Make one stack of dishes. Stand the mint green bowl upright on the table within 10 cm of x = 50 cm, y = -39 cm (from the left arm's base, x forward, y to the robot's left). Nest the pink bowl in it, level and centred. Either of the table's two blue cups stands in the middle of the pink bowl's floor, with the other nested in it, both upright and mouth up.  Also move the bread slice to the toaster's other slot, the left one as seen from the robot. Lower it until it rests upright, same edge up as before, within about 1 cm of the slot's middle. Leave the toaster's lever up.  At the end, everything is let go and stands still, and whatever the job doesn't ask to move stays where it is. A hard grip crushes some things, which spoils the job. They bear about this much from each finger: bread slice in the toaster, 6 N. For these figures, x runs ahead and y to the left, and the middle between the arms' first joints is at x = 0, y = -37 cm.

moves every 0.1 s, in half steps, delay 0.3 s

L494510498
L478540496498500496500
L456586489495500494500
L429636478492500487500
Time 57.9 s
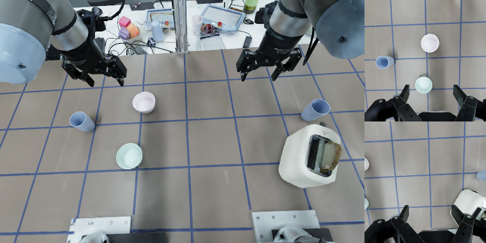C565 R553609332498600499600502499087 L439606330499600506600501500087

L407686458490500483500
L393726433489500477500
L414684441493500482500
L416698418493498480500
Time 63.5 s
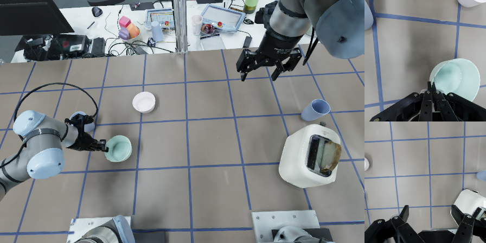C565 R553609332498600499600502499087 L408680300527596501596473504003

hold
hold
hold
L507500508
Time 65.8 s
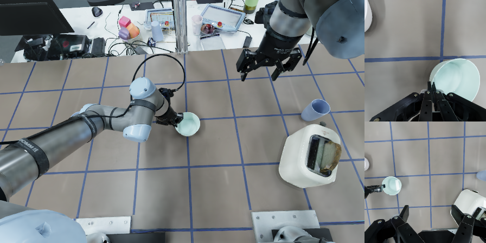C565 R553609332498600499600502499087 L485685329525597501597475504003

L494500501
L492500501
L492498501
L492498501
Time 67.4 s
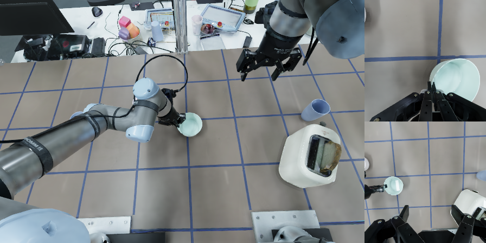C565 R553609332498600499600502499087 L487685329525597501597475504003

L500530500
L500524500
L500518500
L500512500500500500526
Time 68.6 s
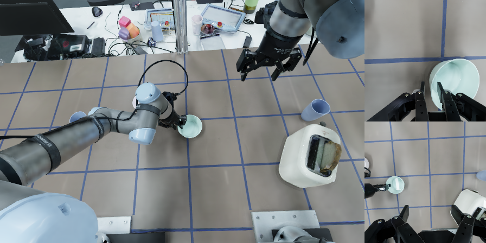C565 R553609332498600499600502499087 L487691329526597501597474504029

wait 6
L497490500
L494480501
L486456502
L479434505
L474428511
L472428514
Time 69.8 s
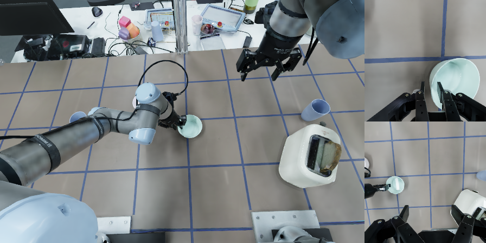C565 R553609332498600499600502499087 L487690329525597500597475504028

L478446513
L484464511
L491480508
L495488506
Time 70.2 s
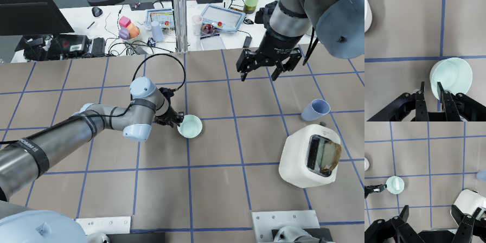C565 R553609332498600499600502499087 L484682330525597501597475504028

L499494504
hold
hold
hold
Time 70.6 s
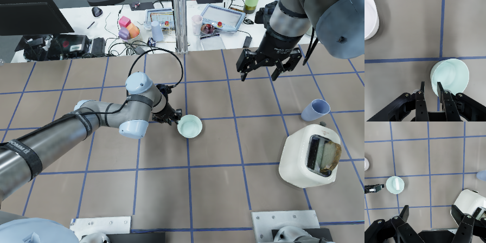C565 R553609332498600499600502499087 L482680331525597501597475504028

hold
hold
L501504498
L500504497
L500504497
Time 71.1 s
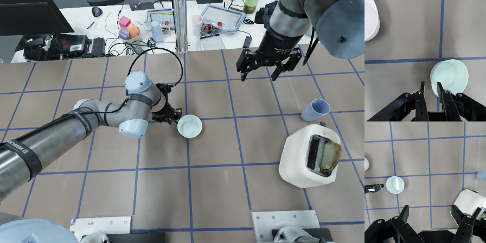C565 R553609332498600499600502499087 L482679331526597501597474503028

L500504497
hold
hold
hold
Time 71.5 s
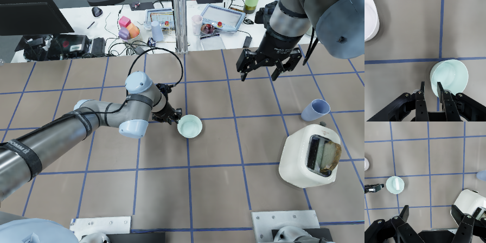C565 R553609332498600499600502499087 L483680331526597501597474503028

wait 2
L471498529
L398498591
L294498666
L307496653
L231498681
L288498631
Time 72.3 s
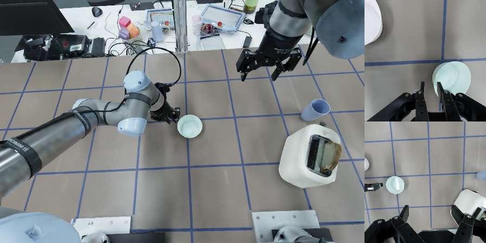C565 R553609332498600499600502499087 L478680335525597501597475504028

L249498633
L311498594
L323500578
L379500549
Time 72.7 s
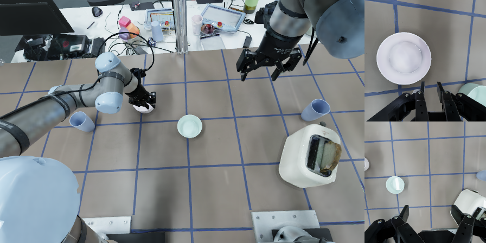C565 R553609332498600499600502499087 L451680354525597501597475504028

L422500532
L455500517
L477498511
L489498504
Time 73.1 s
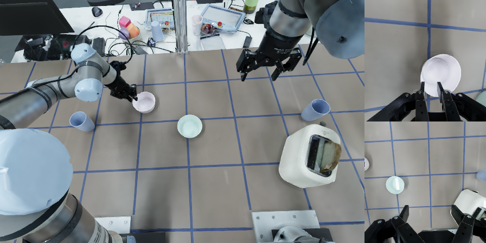C565 R553609332498600499600502499087 L429680365526597501597474504028

L495498504
hold
hold
hold
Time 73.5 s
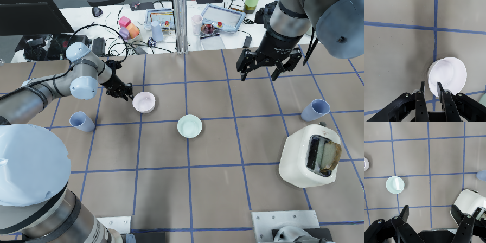C565 R553609332498600499600502499087 L426680366526597501597474504028

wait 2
L502510497
L502518497
L505528496
L506534495
L508538496
L508538496
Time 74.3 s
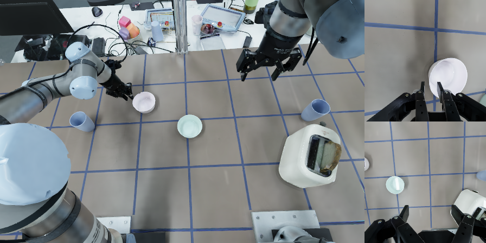C565 R553609332498600499600502499087 L426680366526597501597474503028

L510538497
L510538497
L510534497
L510530497
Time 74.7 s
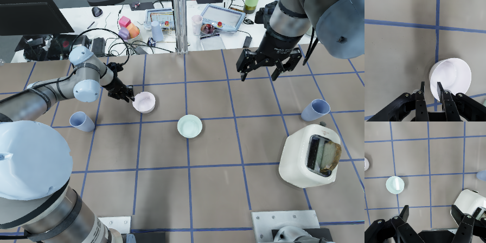C565 R553609332498600499600502499087 L427684366526597501597474503028

L507522498
L506516499
L504512498500500500472
L504508498500500500472
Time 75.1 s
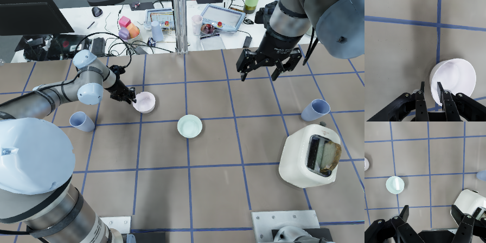C565 R553609332498600499600502499087 L427688366525597501597474503028

L504506498500500500472
L501504498
L501502498498500499482
hold
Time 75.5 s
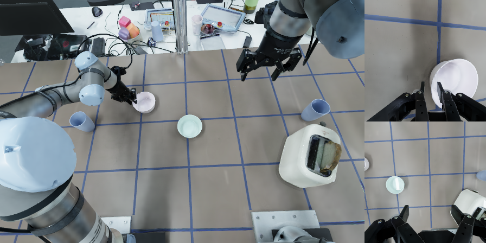C565 R553609332498600499600502499087 L428690366525597501597475503023

L501492498
L501484498
L501460498
L503436500
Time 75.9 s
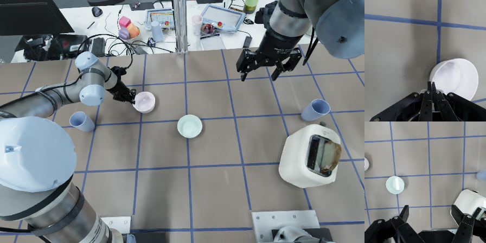C565 R553609332498600499600502499087 L428690366526597501597474503003

L516412492
L529398484
L537406480
L538418479
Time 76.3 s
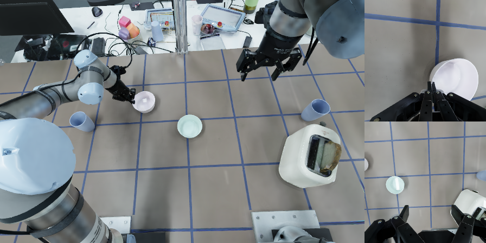C565 R553609332498600499600502499087 L428687365526597500597474504003

L529442484
L519460492
L511476496
L504486498
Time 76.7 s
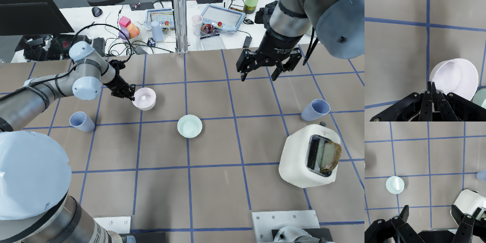C565 R553609332498600499600502499087 L432677363526597500597474504003

L503490500
L502492501
L502492501
L500494500
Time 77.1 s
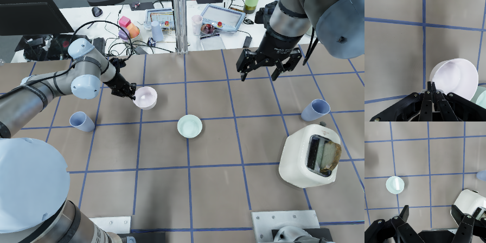C565 R553609332498600499600502499087 L434674362526597500597474504003

L499496502
hold
hold
hold
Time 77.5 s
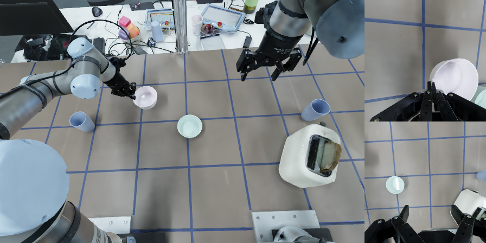C565 R553609332498600499600502499087 L434673362526597500596474504003

hold
L535504486
L621504448
L727506389
L712504396
L764504345
L696504377
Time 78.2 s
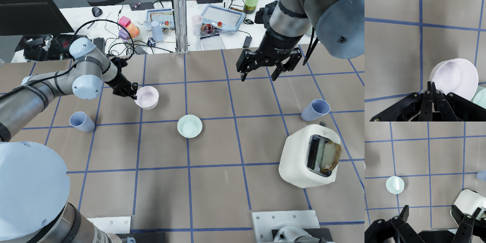C565 R553609332498600499600502499087 L439673360526597500597474504003

L712504346
L679504356
L632504386
L584504423
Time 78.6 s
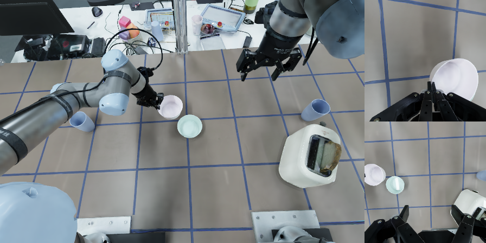C565 R553609332498600499600502499087 L467673345526597500596474504003

L545502456
L522502477
L511502488
L505502494
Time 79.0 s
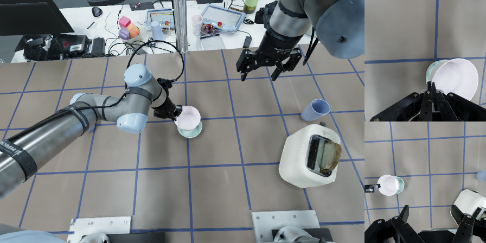C565 R553609332498600499600502499087 L485673331526597500596474504003

L502502497
hold
hold
hold
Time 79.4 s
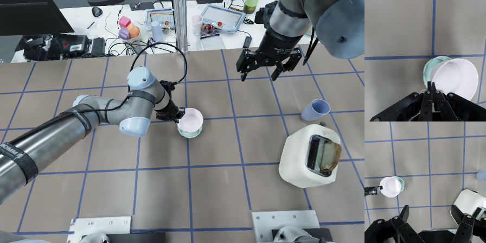C565 R553609332498600499600502499087 L487673329526597500596474504003

hold
L499510502
L498520503
L498528503
L499538502
L499540502
L498542499
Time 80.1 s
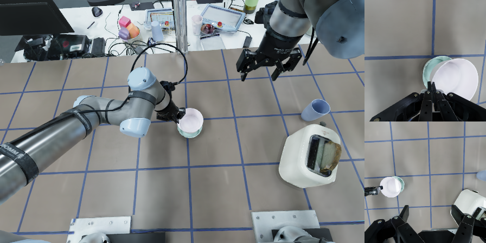C565 R553609332498600499600502499087 L487674329526597501597474504003

L498544499
L498544499
L500544500
L500544500
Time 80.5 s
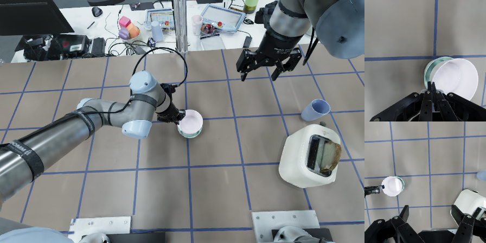C565 R553609332498600499600502499087 L487678329526597501597474504003

L500538500
L500534500
L500526500
L500518500
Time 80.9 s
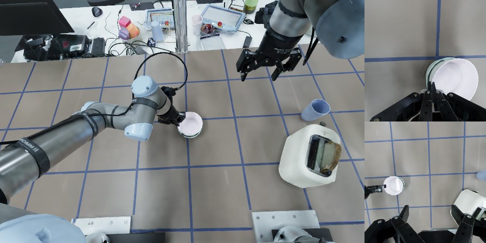C565 R553609332498600499600502499087 L487683329526597501597474504003

L498512499500500500526
L498508499500500500526
L498506499500500500526
L500504500500500500526
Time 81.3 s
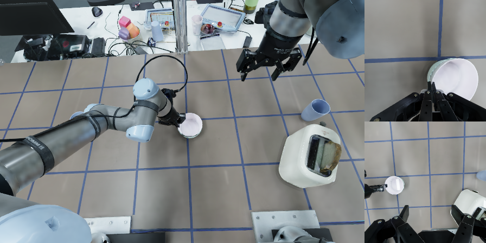C565 R553609332498600499600502499087 L487686330526597501597474504003

L498498499500500500516
L497490500
L493472500
L488456499
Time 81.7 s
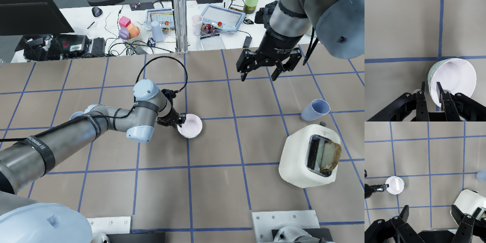C565 R553609332498600499600502499087 L487687329526597501597474504029

L479440502500500500540
L472428504500500500540
L469432505500500500540
L472440504501500498540
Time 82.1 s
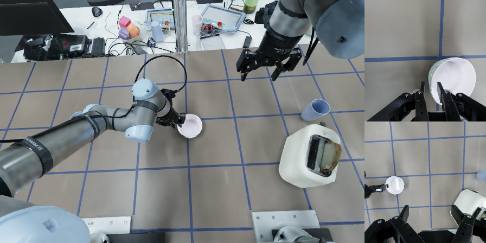C565 R553609332498600499600502499087 L486685329526597500597474504029

L480456503503500500540
L486470502503500500535
L493482502502500501522
L497488500500500500520
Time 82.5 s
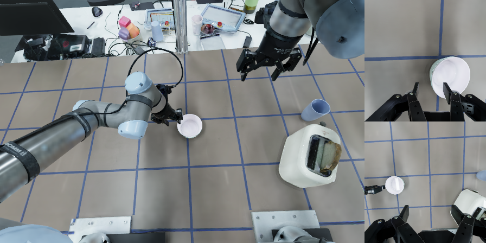C565 R553609332498600499600502499087 L482678329526597500597474504059

L497492500500500500512
L499492502
L500492503
L502494501
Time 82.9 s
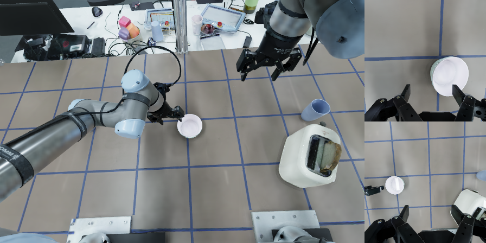C565 R553609332498600499600502499087 L481676329526597501597474504088

hold
hold
hold
hold
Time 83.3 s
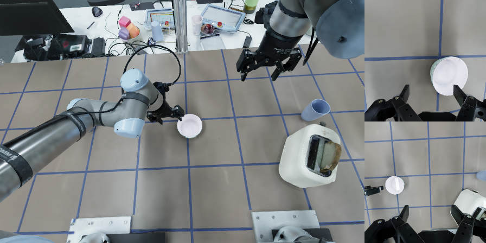C565 R553609332498600499600502499087 L481675330526597501597474504088

hold
L477502511500500503500
L411498539502500507500
L315492572506500515500
L204486597508500523500
L238486582506500519500
L299488555504500515500
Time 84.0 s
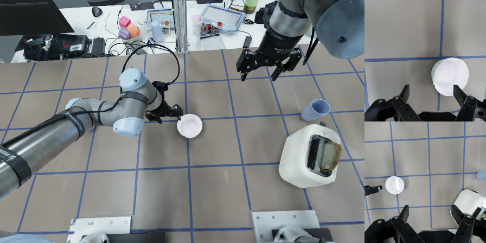C565 R553609332498600499600502499087 L478675331525597501597475503088

L245484545502500517500
L170476529501500523500
L210480521500498520500
L278484510498498516500
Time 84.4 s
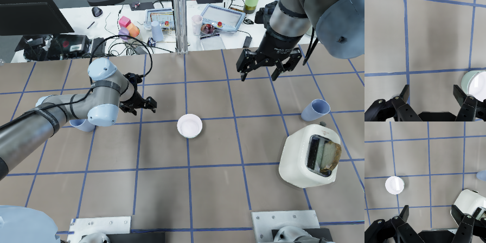C565 R553609332498600499600502499087 L448673341517598504598482503088

L245480488497500518500
L212476465493500520500
L255478465494500515500
L253478451492500514500
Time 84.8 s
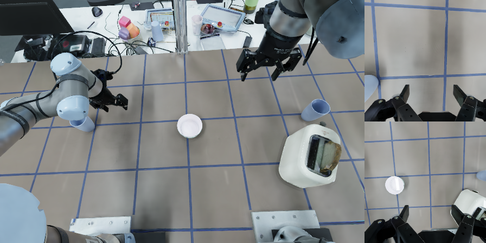C565 R553609332498600499600502499087 L413671345509600504600491503088

L304480452492500511500
L361486462494500508500
L413490473496500505500
L452494484
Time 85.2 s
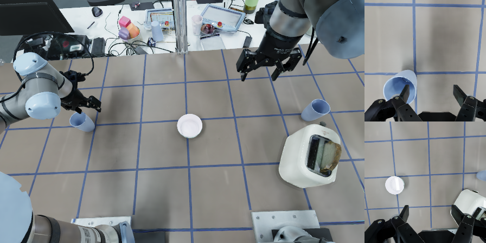C565 R553609332498600499600502499087 L385669341503600502600497503088

L476498492
L488498496
L492500497
L497500498
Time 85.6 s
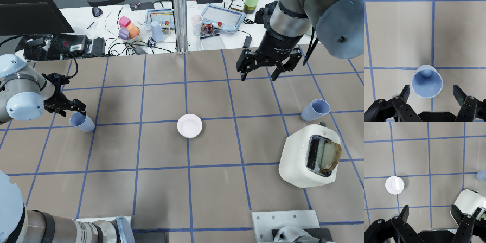C565 R553609332498600499600502499087 L372667337501600500600499504088

hold
hold
hold
R513510510
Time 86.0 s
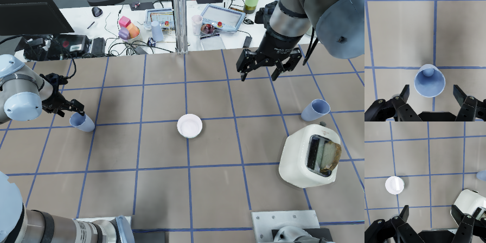C565 R553609332498600499600502499087 L371667337500600500600500504088

R549536531
R605574563
R674622592500498500500
R656608578
R710640583501496498500
R663608559
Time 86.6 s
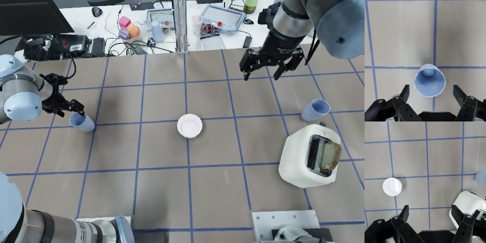C565 R560615337498600499600502499087 L371667337500600500600500503088

R718640555
R670610536
R726642528500496500500
R675610516
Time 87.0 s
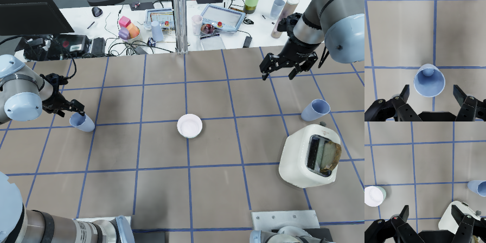C565 R580628346499600500600501500087 L371667337500600500600500503088

R722640500
R671608495
R705630475500498497500
R715636458
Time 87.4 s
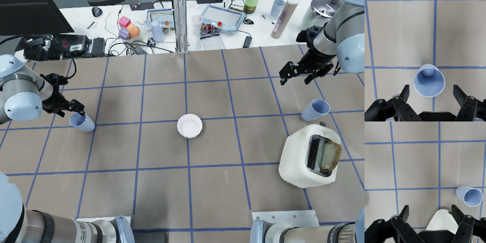C565 R604642350499600500600501501087 L371667337500600500600500503088

R673610462
R663604454500498497500
R625580459
R585558469
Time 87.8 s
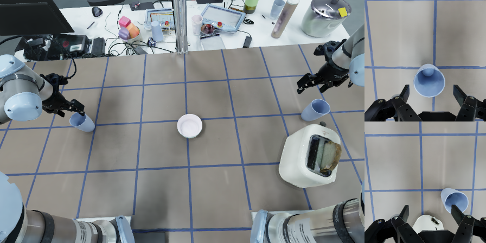C565 R627657348499600500600501502087 L371667337500600500600500503088

R554536478
R530520487
R515512494
R508506496
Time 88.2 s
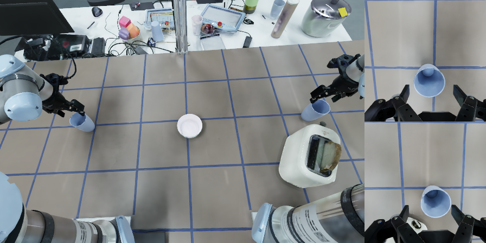C565 R644667343500600500600500503087 L371667337500600500600500503088

R504504498
hold
hold
hold
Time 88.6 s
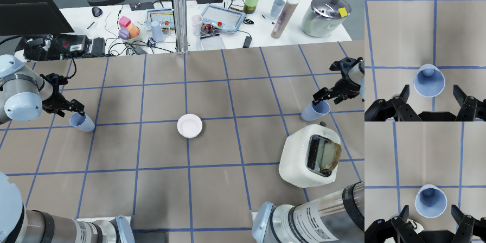C565 R646669342500600500600500503087 L371667337500600500600500504088

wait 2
R502510501
R505520504
R505532504
R506538502
R504542501
R503544500
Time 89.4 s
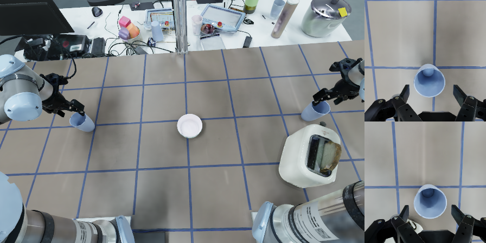C565 R647670342500600500600500503087 L371667337500600500600500503088

R500540500
R500534500
R500524500
R500516500
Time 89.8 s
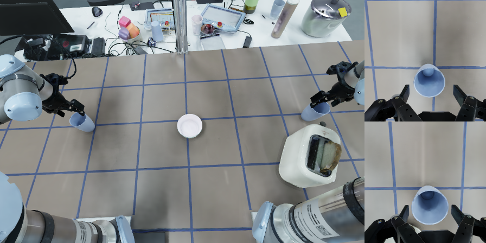C565 R647675343500600500600500503087 L371667337500600500600500503088

R500510500500500500460
R500506500500500500460
R500502500500500500460
hold
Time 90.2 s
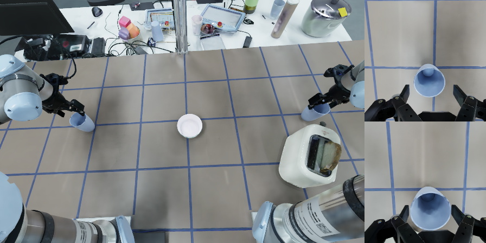C565 R647679342500600500600500503087 L371667337500600500600500503088

R498494499500500500460
R498494499500500500460
R498496499500500500460
R498496499
